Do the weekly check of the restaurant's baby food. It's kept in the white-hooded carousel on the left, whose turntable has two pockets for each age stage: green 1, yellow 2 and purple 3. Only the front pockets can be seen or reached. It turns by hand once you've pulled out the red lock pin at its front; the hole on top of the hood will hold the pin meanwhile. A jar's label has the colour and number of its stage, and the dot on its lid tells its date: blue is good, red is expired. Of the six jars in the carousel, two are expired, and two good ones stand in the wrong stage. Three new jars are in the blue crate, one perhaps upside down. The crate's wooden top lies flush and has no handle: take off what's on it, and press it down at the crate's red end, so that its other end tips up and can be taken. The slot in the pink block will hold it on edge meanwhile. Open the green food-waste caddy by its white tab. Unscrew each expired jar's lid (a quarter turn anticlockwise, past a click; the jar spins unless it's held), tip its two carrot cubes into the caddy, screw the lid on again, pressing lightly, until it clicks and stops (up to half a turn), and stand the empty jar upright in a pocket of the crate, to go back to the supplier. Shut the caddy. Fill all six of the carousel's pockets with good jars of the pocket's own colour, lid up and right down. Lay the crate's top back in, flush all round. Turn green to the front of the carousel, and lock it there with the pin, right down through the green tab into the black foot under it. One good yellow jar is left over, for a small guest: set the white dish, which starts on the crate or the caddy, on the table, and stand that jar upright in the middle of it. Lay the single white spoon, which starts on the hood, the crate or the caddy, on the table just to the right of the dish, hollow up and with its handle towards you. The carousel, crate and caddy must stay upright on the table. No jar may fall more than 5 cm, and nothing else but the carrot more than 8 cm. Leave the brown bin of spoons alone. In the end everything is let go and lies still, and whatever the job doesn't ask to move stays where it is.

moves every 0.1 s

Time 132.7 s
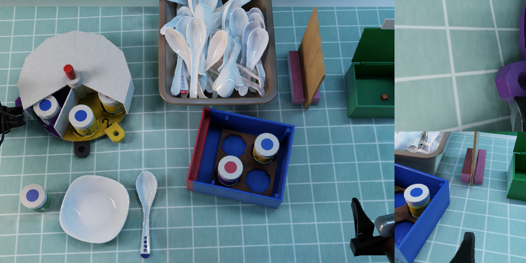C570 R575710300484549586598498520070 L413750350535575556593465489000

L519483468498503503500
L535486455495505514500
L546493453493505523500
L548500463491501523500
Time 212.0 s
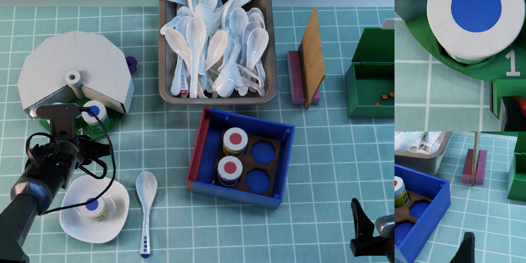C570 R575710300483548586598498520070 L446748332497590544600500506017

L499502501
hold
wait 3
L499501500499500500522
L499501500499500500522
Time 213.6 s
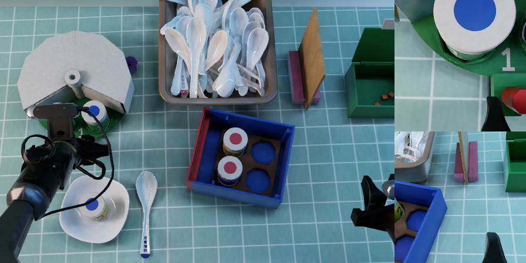C570 R577709310489561579599514504039 L445743330497589545600500506037

R517497559477531526500 L500486494
R519497561478533527500 L500491497
R520497564481535527500 L501494499
R520497565483537527500 L501495500
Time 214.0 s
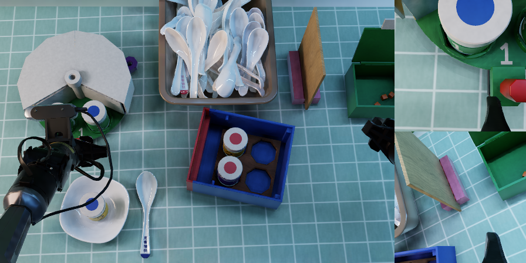C570 R583708333495576564584538462039 L445741329497590544600500507037

R519496567487539527500 L501496501
R520496567489540526500 L501496501
R521495568492540526500 L501496501
R522494568494541525500 L501497501
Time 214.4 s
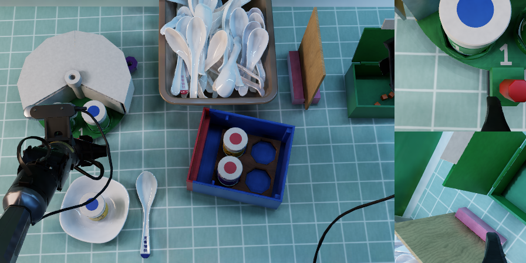C570 R588707358498582557544551426039 L445740329497590544600500507037

R521494562497538523500
R519495555499534521500
R515496538500525515500
R511497524499517510500
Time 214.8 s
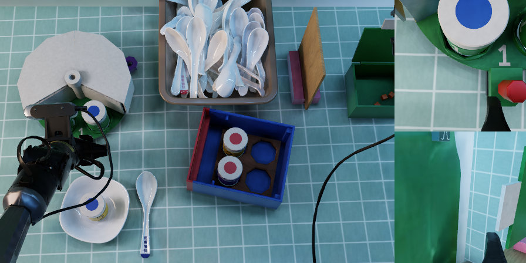C570 R593706377500583556504556417039 L445740329497590544600500507037

R507498509499509505500
R505498501499505502500
R504499497
R504498497
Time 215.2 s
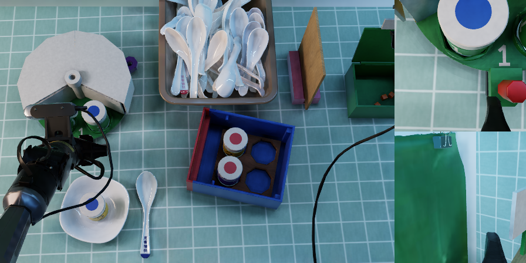C570 R593706379501583556497556417039 L445740329497590544600500507037

R504498497
R503498497
R503498497
R502498498
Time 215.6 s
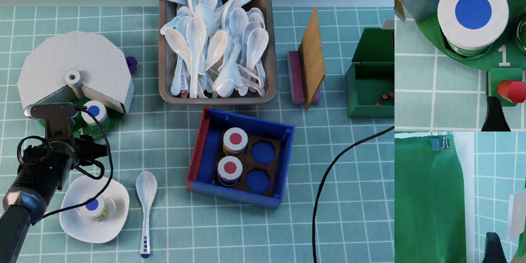C570 R594706379501583555497555417039 L445740329497590544600500507037

R501498499
R501498500
R500498500
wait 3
R500507503
R501515505
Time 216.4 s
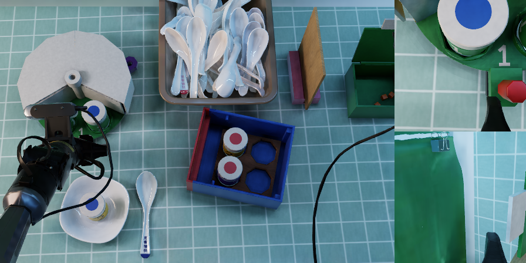C570 R594706379502583555497555417039 L445740329497590544600500507037

R501523508
R502529511
R502528511
R502524509
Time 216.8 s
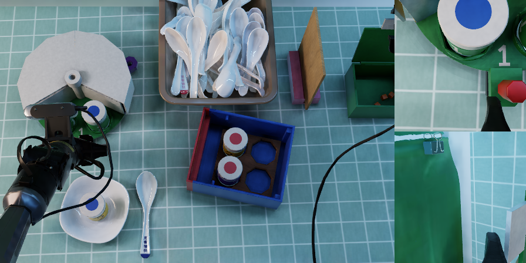C570 R595713381502584555497555416039 L445740329497590544600500507037

R500516506
R500510505
R500505493502499499500
R499504481503499499500
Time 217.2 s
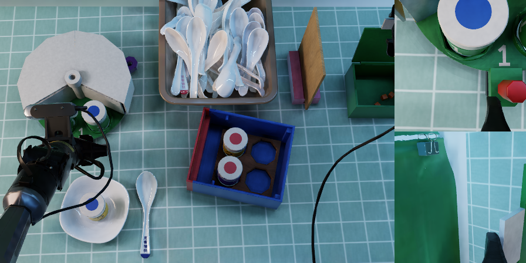C570 R595716379502584555497555416039 L445740329497590544600500507037

R499503469507499499500
R499501463511499499500
R500505461514500498500
R499507462517500499500
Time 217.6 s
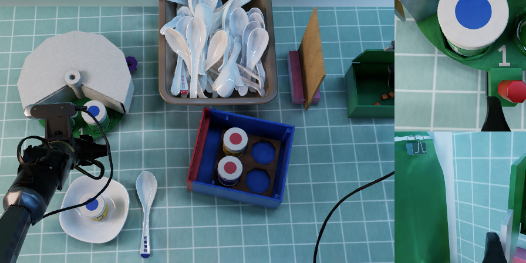C570 R595717365503578562498563422039 L445740329497590544600500507037

R499514466518500499500
R499519470519500499500
R498526475518500499500
R499530479517500499500
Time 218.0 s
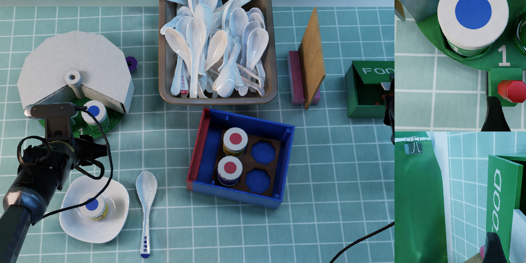C570 R595726354503566575498575434039 L445740329497590544600500507037

R499533485516500499500
R498535489516500499500
R499531495513500499500
R499527498509500499500
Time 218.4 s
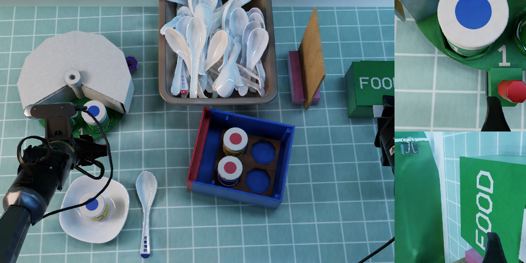C570 R595737350504555583498583445039 L445740329497590544600500507037

R499514500506500499500
R499506501504500499500
R500502500
R500503499
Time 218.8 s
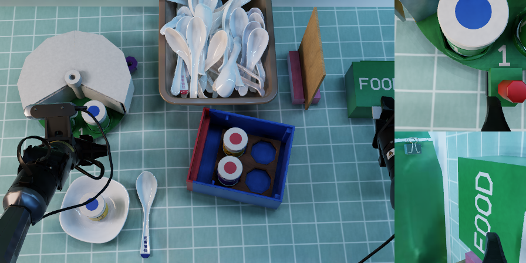C570 R595739350504552586499586448039 L445740329497590544600500507037

R499504498
R499505498
R499504499
R500502499
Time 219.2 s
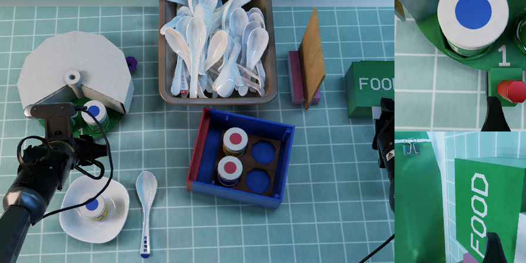C570 R595740350504552586499586448039 L445740329497590544600500507037

hold
hold
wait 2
R499498486
R497497473
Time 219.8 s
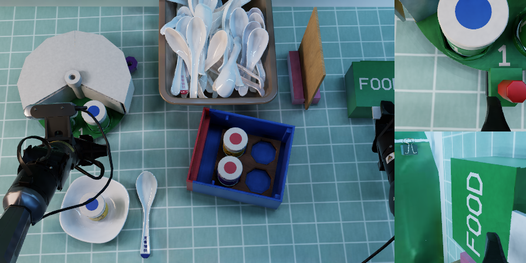C570 R595741347504552585499585448039 L445740329497590544600500507037

R490478479499490489500
R484458494499481478500
R479443509498474468500
R475438515496470462500
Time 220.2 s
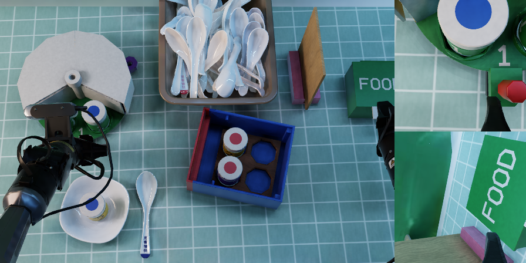C570 R590727345499552585529582450039 L445740329497590544600500507037

R474437517495470459494
R474438516494471458494
R472447517493472460500
R470455519492472462500
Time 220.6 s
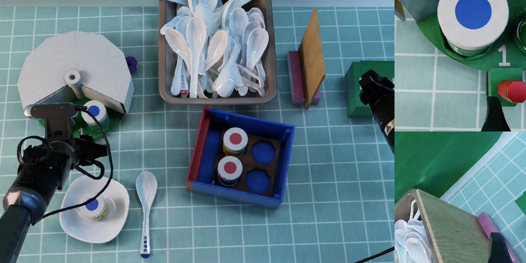C570 R579707353495557582576556466033 L445740329497590544600500507037

R464472523489471464500
R459488526485472465500
R461506525483474466500
R465515523483476467500
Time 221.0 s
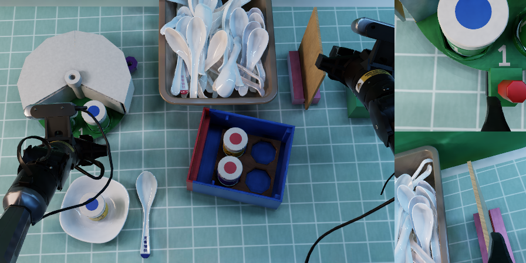C570 R564703362492569572597520491033 L445740329497590544600500507037

R477516516486482474500
R487512511490488481500
R496505504494494489500
R502500501497498494500
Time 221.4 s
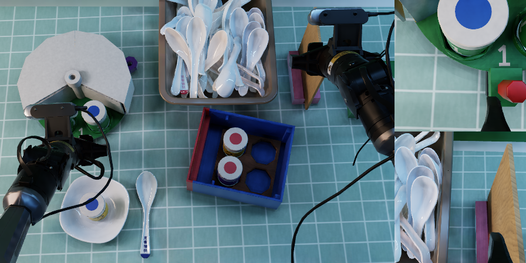C570 R557708366496577563600501505033 L445740329497590544600500507037

R504497500499500497500
R504496500
R504497500
R503498500
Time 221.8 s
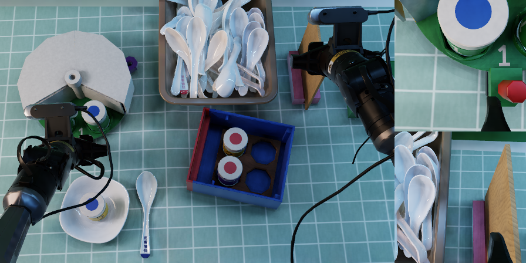C570 R558708366497578563600499505033 L445740329497590544600500507037

R502498499
R501499500
hold
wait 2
R499507506
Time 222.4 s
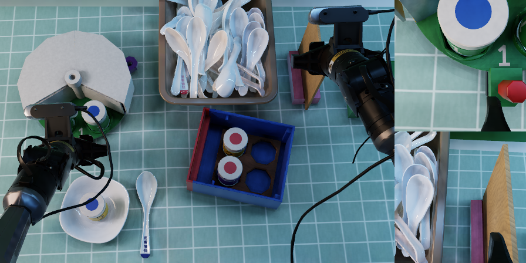C570 R558708366498578563600499505033 L445740329497590544600500507037

R499515511
R498521516
R499521519
R500515518
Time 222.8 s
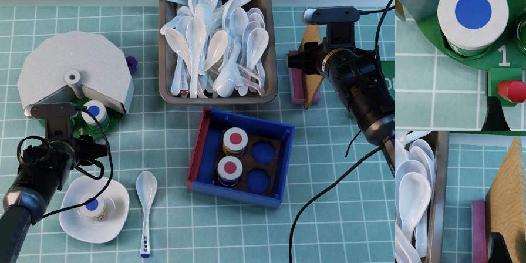C570 R557715370498579561600498506033 L445740329497590544600500507037

R500510516502500502500
R500504511503500502500
R500500507503500502500
R500498504
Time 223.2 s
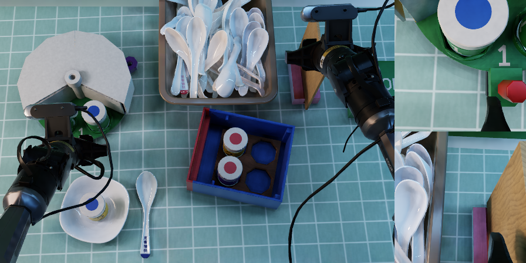C570 R558717372498578562600498505033 L445740329497590544600500507037

R500499503
R500500502
R500499502
R500500501501500501467
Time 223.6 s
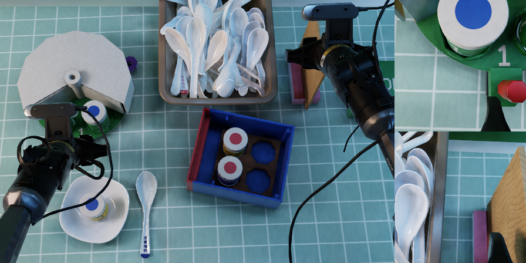C570 R558716373497578563600499505026 L445740329497590544600500507037

R500501500500500501467
R500501500500500500482
hold
hold
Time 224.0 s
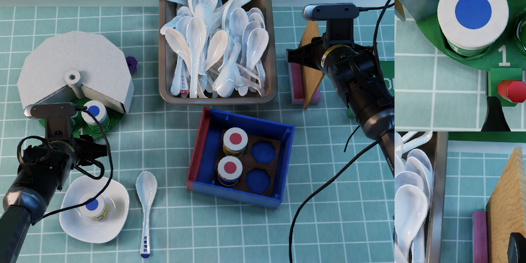C570 R558716373497577563600499505005 L445740329497590544600500507037

hold
R500487499
R500473499
R501454496501500500496
R502439492504500501496
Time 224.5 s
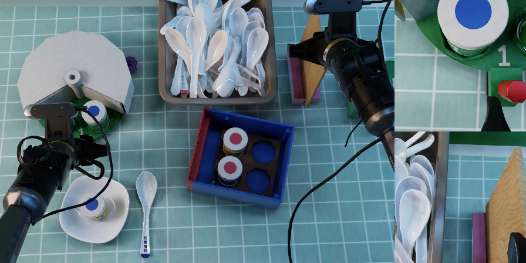C570 R558710373497578563600500505005 L445740329497590544600500507037

R502432482507500502496
R502431474510499502496
R498440463513501508496 L500482500502499500462
R494451455515503513496 L501464500505497499462
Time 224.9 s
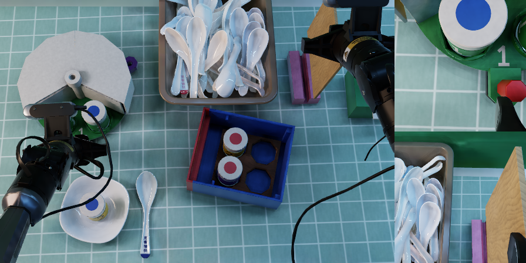C570 R559690364494571571600505504005 L445737329497589545600500507013

R485466447517504522496 L507448500508498497478
R480474443520504528496 L513442499508499496500
R475481438520501534496 L527449498506502496500
R472484434520498538496 L539458497503505496500
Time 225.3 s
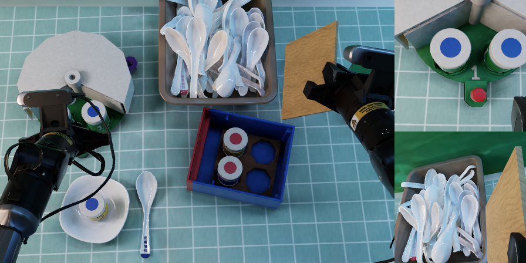C570 R554685343478553582594535502005 L452719330501584553600496505000

R472489437516495539496 L554473497497509497500
R472493441513493539496 L562485496493512498500
R475504453507493533496 L571495496490513500500
R478514463502493531496 L576502495488513501500
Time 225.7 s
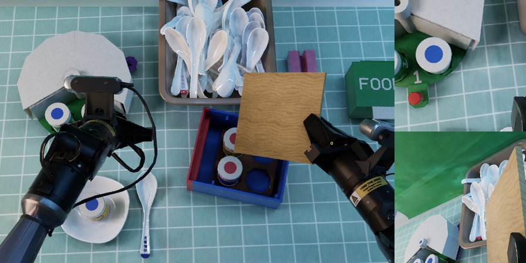C570 R546689324457532584572568511005 L473713330510587548599494491000

R483528479494496529496 L578505495488511501500
R484538489489497529496 L577505495488510502500
R487547501485499528496 L568510496489508503500
R490554510481501527496 L560516496489506504500
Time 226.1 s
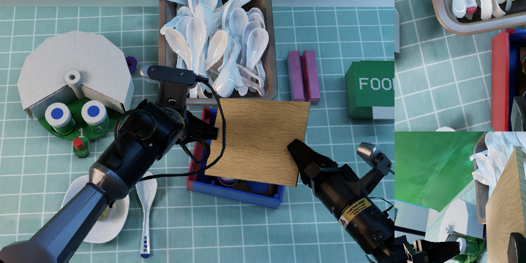C570 R543705321447530579547588498005 L499714330514592536598494479000

R491546512485502518496 L538520496491503504500
R491536510490501509496 L521521496492500504500
R491524509495500503496 L507514498495499503500
R492518508497501502496 L502508499497499502500
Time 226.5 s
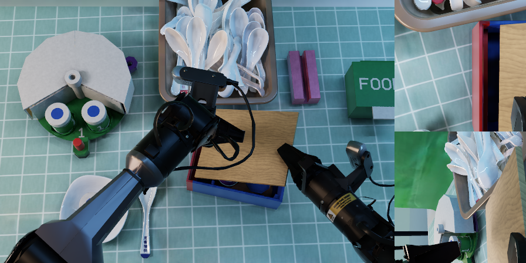C570 R541719323446536576538591484005 L507719330511595529597496477000

R494509505 L500503499
R495501503 L500502499
R497497502 L500503499
R497497502 L500503499
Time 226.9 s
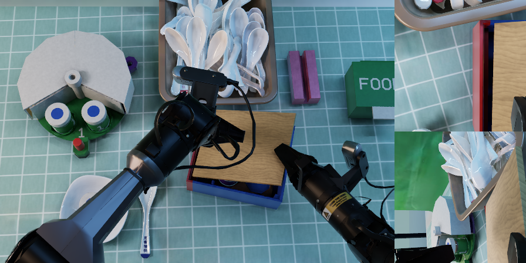C570 R540720324446537576537591482005 L506719330510595528597496477000

R497497502 L500503500
R497497501 L500502500
R498497501
R498497501
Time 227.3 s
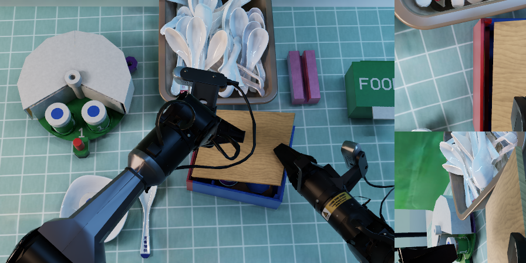C570 R540720324446536576537591483005 L506720330510596528597496478000

R499498501
R499498501
R499498501
hold
hold
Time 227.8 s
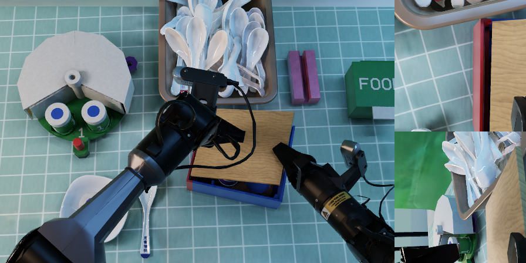C570 R539720324445535576537592484005 L507720330510596528597496478000

hold
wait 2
R501504498501500501496
R501507495
R501506495
